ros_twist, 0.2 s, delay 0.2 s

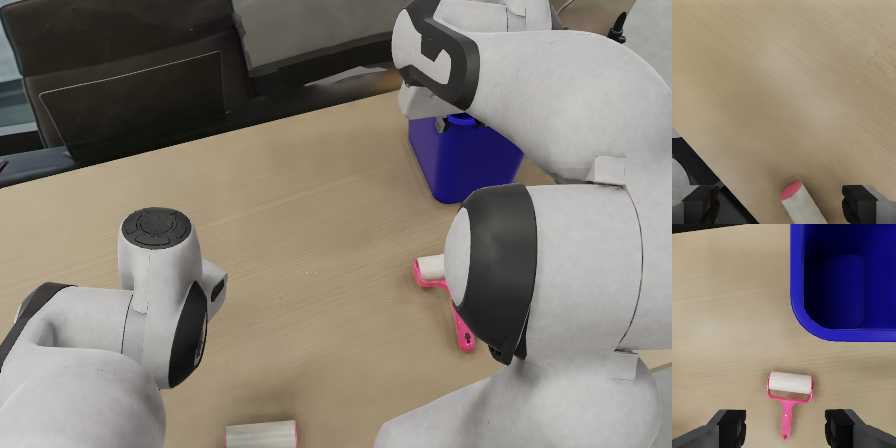R 440 -382 309, 2 9 -100, -5 -99 -9, 46. L 261 88 189, -6 14 -99, 68 -72 -14, 69. Camera -190 12 1098, 54 -18 -82, -31 -95 0

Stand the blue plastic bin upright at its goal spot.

right_twist: {linear: {x: 0.084, y: -0.116, z: -0.005}, angular: {x: 0.05, y: -0.01, z: -0.01}}
right_gripper: {position: 0.046}
left_twist: {linear: {x: -0.053, y: -0.107, z: -0.087}, angular: {x: 0.11, y: -0.01, z: 0.58}}
left_gripper: {position: 0.071}
